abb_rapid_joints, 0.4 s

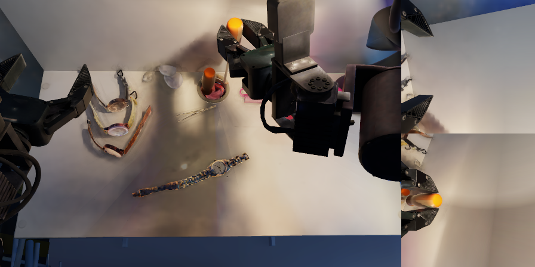R joints -115 -57 120 -133 -110 0 -51, 528 -80 217, 84 29 -46, 33 -94 1, 31. L joints 2 10 11 -157 22 75 -1, 484 218 195, 95 -17 -27, -18 -98 -1, 103. Camera 152 -1 703, 36 -4 -93, -1 -100 4
T_ROB_R: MoveAbsJ [-115.5,-56.8,119.6,-133.5,-109.8,0.0,-50.6], vmax, fine, tool0;
T_ROB_R: g_MoveTo 30.6;
T_ROB_L: MoveAbsJ [1.5,10.2,11.4,-157.4,21.7,75.0,-1.1], vmax, fine, tool0;
T_ROB_L: g_MoveTo 103.0;

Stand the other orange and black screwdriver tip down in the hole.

T_ROB_R: MoveAbsJ [-113.1,-55.6,119.0,-131.4,-108.5,-0.8,-50.0], vmax, fine, tool0;
T_ROB_R: g_MoveTo 0.0;
